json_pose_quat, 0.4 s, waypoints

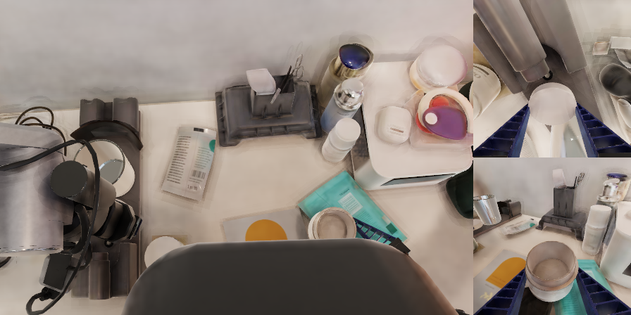R 201 -155 67, 81 55 -21, 56 -83 -1, 65. L 240 192 35, 0 0 -100, 38 92 0, 62. Camera 134 -5 741, 27 -1 -96, -3 -100 0
{"right": {"position": [0.201, -0.155, 0.067], "rotation": [0.185, -0.745, -0.226, -0.600], "gripper": 0.065}, "left": {"position": [0.240, 0.192, 0.035], "rotation": [0.002, -0.194, -0.981, -0.001], "gripper": 0.062}}

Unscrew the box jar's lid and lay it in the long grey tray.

{"right": {"position": [0.196, -0.181, 0.066], "rotation": [0.183, -0.746, -0.225, -0.599], "gripper": 0.050}, "left": {"position": [0.240, 0.193, 0.025], "rotation": [0.000, -0.192, -0.981, -0.002], "gripper": 0.050}}
